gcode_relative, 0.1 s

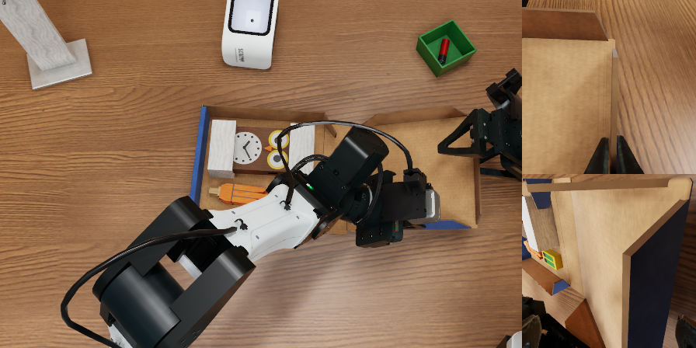R 333 -235 92, 2 71 -70, -10 -70 -71, 83. L 236 -162 76, -11 -82 -56, -99 10 6, 3. Camera 35 39 905, 32 3 -95, -1 -100 -4

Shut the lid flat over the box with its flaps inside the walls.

T1 G91 G1 X-0.1 Y1.7 Z0.4 A-0.1 B-0.1 C-0.3 S83.9
T2 G91 G1 X-0.2 Y0.0 Z-0.4 A0.0 B0.0 C-0.2 S0.0
